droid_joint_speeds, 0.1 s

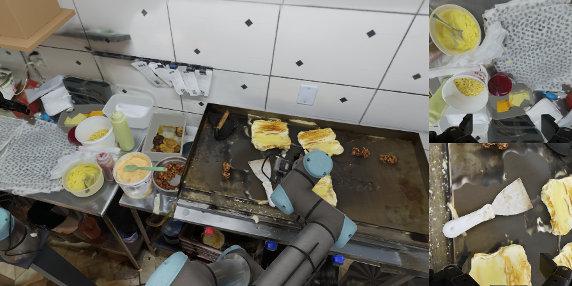R joints 57 -121 126 -114 -71 63, 412 -512 140, 44 10 -89, 90 -6 44, 88. L joints 72 -125 112 -104 -81 -15, 380 573 258, 47 2 -88, 0 100 2, 88. Camera -236 -382 1045, 62 16 -77, 24 -97 0

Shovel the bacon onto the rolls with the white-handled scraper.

[0.12, 0.06, 0.12, -0.16, -0.03, 0.90, 0.00, 0.00, 0.00, 0.00, 0.00, 0.00, 0.00, 0.00]
